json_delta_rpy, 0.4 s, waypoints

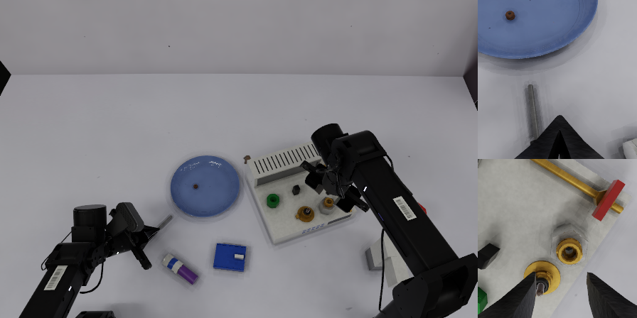R 307 -206 130, 10 -5 -99, -64 -77 -3, 39. L 237 216 57, 47 -56 -68, -78 -63 -2, 3. Camera -45 -5 877, 52 2 -85, 2 -100 -1

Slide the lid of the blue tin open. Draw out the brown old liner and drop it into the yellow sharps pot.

{"right": {"position": {"x": -14.3, "y": 41.2, "z": -9.9}, "rotation": {"roll": -9.5, "pitch": -9.8, "yaw": 15.1}, "grip": 0.30}, "left": {"position": {"x": -13.9, "y": -104.5, "z": 16.7}, "rotation": {"roll": 8.2, "pitch": 6.9, "yaw": -26.5}, "grip": 0.02}}
